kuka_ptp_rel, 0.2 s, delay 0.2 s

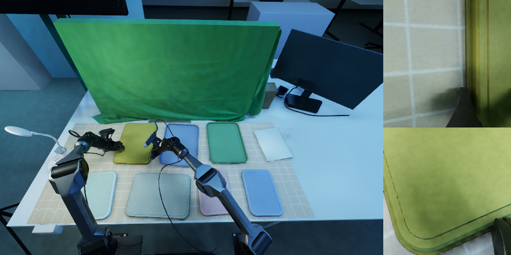R joints 41 155 -141 23 45 -37, 463 174 21, 27 58 -77, 91 -42 0, 0. L joints 17 124 -90 -31 49 38, 474 384 24, 34 -28 -90, -2 -96 29, 51. Camera -43 -36 870, 63 -2 -78, 0 -100 2

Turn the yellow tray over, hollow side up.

R: PTP_REL {A1 0.06, A2 -0.31, A3 0.67, A4 0.10, A5 -0.35, A6 -0.14}
L: PTP_REL {A1 -0.31, A2 -0.39, A3 -2.20, A4 0.75, A5 2.13, A6 -1.88}
L: GRIP(50.4)
